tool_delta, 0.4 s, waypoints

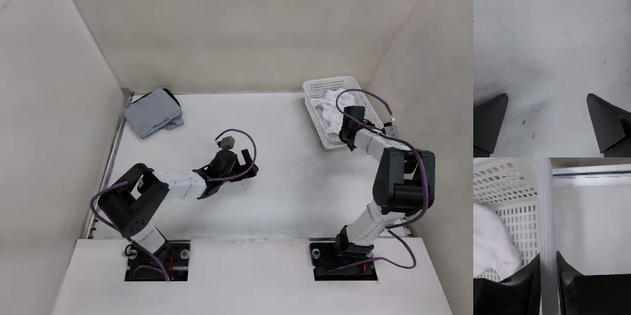R 477 771 520, 73 60 34, 16 34 -93, 14. L 30 808 410, 47 58 66, 81 -58 -8, 94. Camera 857, 0 87 50, 100 0 0

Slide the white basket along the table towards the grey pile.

R490506503501496497486 L500500500
